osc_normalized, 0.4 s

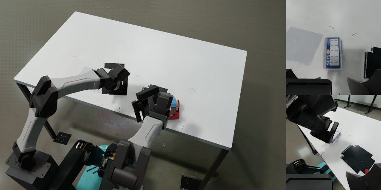R 368 -161 122, 56 68 -48, 77 -64 -2, 71. L 460 18 61, 60 18 -78, 28 -96 -1, 73. Camera -210 -371 1049, 57 21 -80, 34 -94 0

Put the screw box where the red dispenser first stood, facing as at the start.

[0.000, 0.000, 0.000, 0.000, 0.000, 0.000, -0.94, -0.002, -0.006, 0.010, 0.000, 0.000, 0.000, -1.00]
